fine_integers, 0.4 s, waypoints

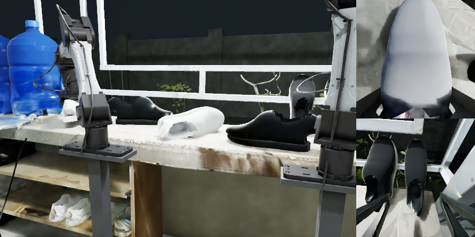R 401 -390 139, 96 4 -28, 6 -100 6, 98. L 327 649 57, 29 5 -96, 39 -92 7, 62. Camera -623 -182 241, 92 35 -18, 35 -94 0
40148,-39001,13871,24963,1247,18836,9776,32741,64874,5691,30355,6385,4620,6232

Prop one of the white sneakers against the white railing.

40156,-38995,13871,24957,1249,18841,9820,33035,65289,10453,30743,6250,5775,2092
